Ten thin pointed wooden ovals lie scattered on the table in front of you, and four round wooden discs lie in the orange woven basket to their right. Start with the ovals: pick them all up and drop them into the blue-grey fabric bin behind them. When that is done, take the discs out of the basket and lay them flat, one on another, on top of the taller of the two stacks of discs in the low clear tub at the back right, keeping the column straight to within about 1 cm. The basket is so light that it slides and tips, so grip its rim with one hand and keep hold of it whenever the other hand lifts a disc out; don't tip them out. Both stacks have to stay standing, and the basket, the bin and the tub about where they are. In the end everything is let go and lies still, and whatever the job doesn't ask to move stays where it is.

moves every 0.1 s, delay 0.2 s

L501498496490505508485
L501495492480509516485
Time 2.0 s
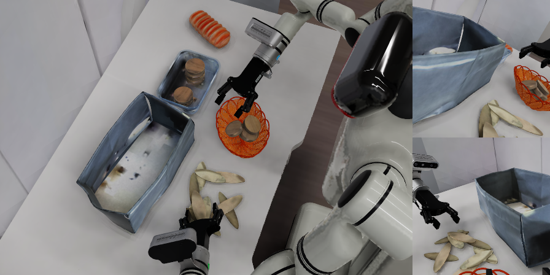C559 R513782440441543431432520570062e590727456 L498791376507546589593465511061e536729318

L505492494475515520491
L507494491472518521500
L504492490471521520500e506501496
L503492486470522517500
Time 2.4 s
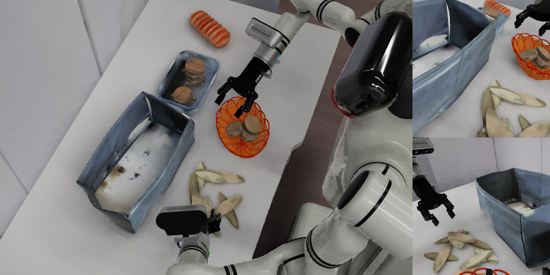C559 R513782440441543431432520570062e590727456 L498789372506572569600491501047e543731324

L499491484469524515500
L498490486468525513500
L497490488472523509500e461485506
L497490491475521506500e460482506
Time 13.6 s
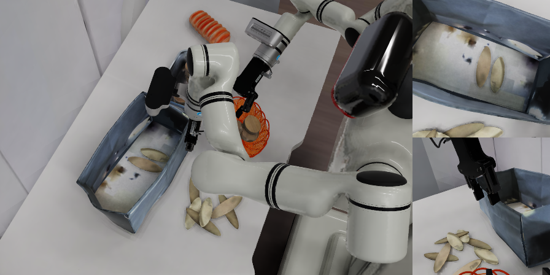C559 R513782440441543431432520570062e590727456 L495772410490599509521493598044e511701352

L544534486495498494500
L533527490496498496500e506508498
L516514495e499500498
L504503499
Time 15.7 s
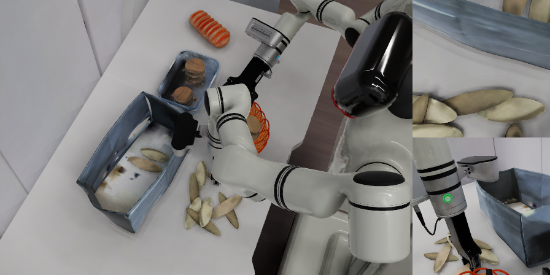C559 R513782440441543431432520570062e590727456 L508806405499600500516501599027e518708355

L500501499500499500504
hold
hold
L498485500500501500500
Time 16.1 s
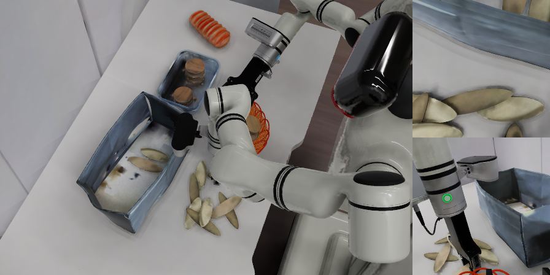C559 R513782440441543431432520570062e590727456 L508806405500600500516500599027e518707354

L496469500500503500500
L483451500502511503500
L471439500504519506500
L461435499504522508500
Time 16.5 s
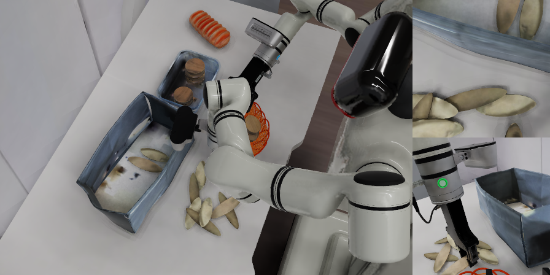C559 R513782440441543431432520570062e590727456 L508800405500600500518500598027e515706353

L458436499503522508500
L447449501502521508500
L437461501502521509500
L430480501502520509500
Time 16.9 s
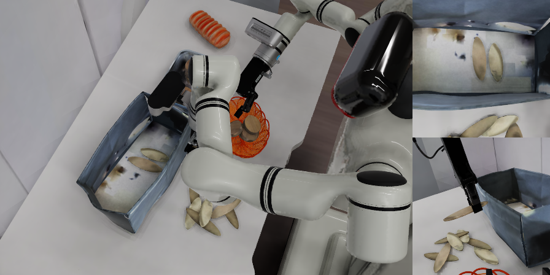C559 R513782440441543431432520570062e590727456 L492772406491599508553498585027e504693346

L428495503502519508500
L443503502501514507500
L459503504502511505500
L483503505501506502517
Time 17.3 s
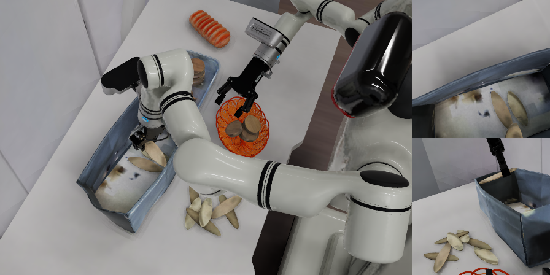C559 R513782440441543431432520570062e590727456 L463766405482597513576505564027e501685346

L497501503501500500517
L503501503500501500512
hold
hold
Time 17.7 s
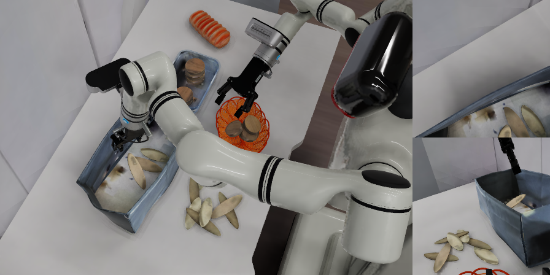C559 R513782440441543431432520570062e590727456 L456766406480597516581507559041e502684348

hold
hold
L512500489497506500500
L524500477494511501500
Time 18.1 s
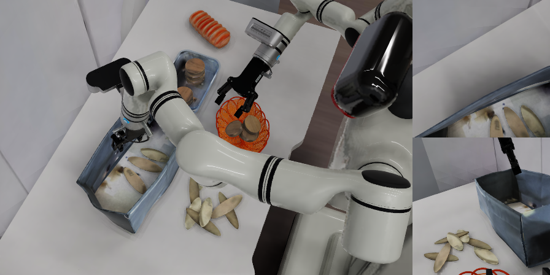C559 R513782440441543431432520570062e590727456 L456767406480597516581507558043e501684347

L536504459490517501500
L544506448487522501500
L548513445486523500500
L546518447487523500500
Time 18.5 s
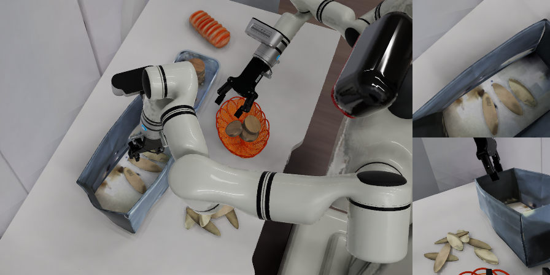C559 R513782440441543431432520570062e590727456 L469767396481598510591514538043e499686337

L545527451487523499500e506523476
L543534454487523498500e510528482
L536534466490519497500
L525529477493514497500
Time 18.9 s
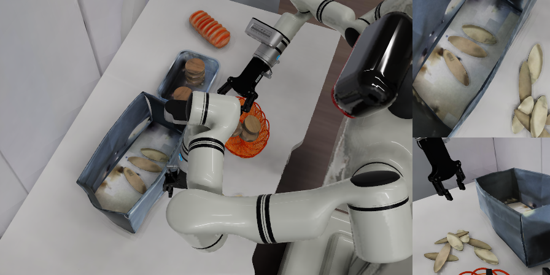C559 R513782440441543431432520570062e590727456 L489776376482598497598518501043e499692326

L510515490497506499500
L505504498
hold
hold
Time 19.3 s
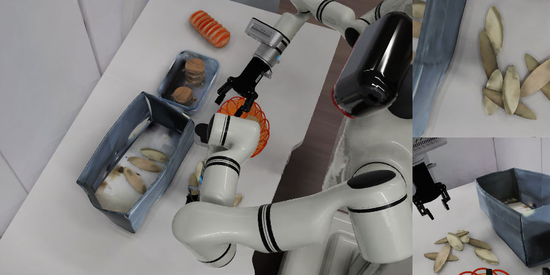C559 R513782440441543431432520570062e590727456 L498785367484598491598514483043e502698323

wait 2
L501509505
L502518511
L504528515
L504534517500502499500
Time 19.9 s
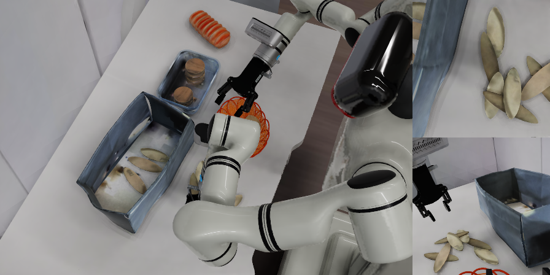C559 R513782440441543431432520570062e590727456 L498788369484598491598514484043e502699325

L504531512
L503525507
L502516502
L501509500
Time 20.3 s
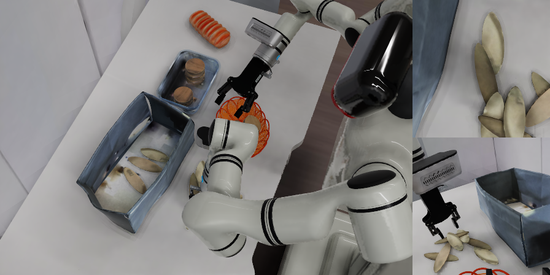C559 R513782440441543431432520570062e590727456 L498800374485598491597514482043e506705330

L500504499500500500476
L500502499500500500476
L500501499500500500486
L500501499500500500494
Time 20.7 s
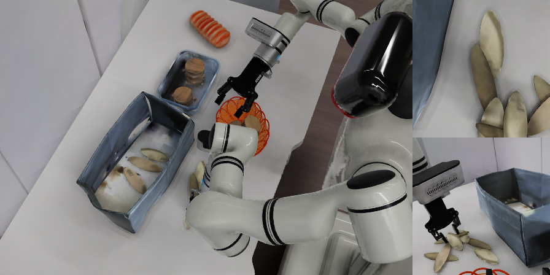C559 R513782440441543431432520570062e590727456 L499803374485598491597513482030e507706331

L500501499500500500494
L500501499500500500494
L500501499500500500504
hold
L500486500
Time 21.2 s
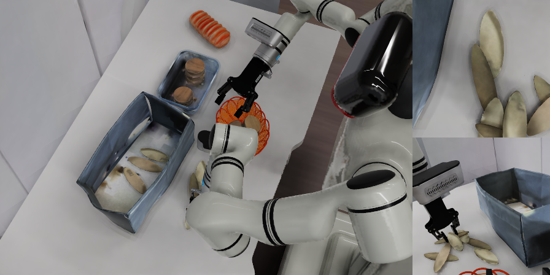C559 R513782440441543431432520570062e590727456 L499803374485598492597514482026e507706331

L499471501
L494469503501503500500
L492473502501505500500
L484462507502507500500
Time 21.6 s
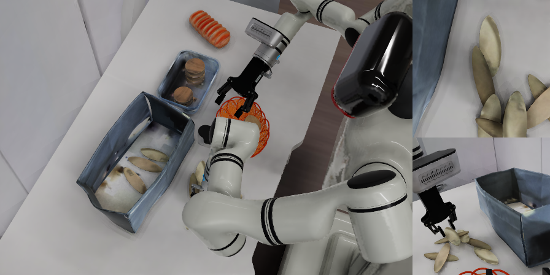C559 R513782440441543431432520570062e590727456 L499797374485599492597513481026e505703330

L477450513503510499500
L460449521504512499500
L450453526504513499500e491473510
L441467533505512500500e496481521
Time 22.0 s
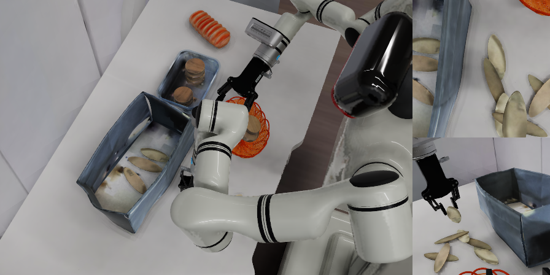C559 R513782440441543431432520570062e590727456 L492780379487599497594511468026e500694329

L441483535504512500500
L453493532504509500500
L467498529504507499500
L486501517502504499520
